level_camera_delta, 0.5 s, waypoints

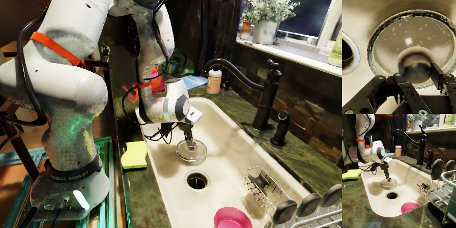R 98 610 714, 26 96 4, 0 -4 100, 43. Camera 454, 0 52 85, 100 0 0

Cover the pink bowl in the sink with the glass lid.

R527410316490515508460
